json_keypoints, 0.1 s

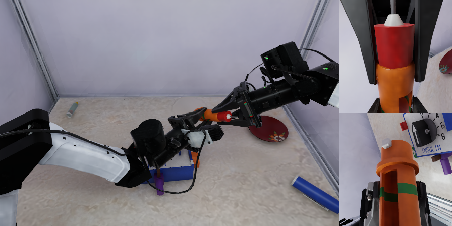R 264 -117 294, 13 83 -54, -28 -49 -82, 32. L 290 -88 269, 64 -75 17, -31 -45 -84, 32. Camera -169 10 665, 77 0 -64, 0 -100 0
{"right": {"points": [248.3, -216.2, 359.4, 271.3, -103.9, 315.5, 256.7, -129.4, 273.0]}, "left": {"points": [212.7, 1.9, 249.1, 282.1, -99.4, 247.4, 298.0, -76.1, 290.5]}}

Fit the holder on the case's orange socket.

{"right": {"points": [248.2, -216.7, 359.6, 266.5, -111.9, 303.4, 261.0, -121.7, 286.8]}, "left": {"points": [213.5, 2.5, 248.2, 279.9, -102.5, 239.8, 300.7, -72.6, 295.8]}}
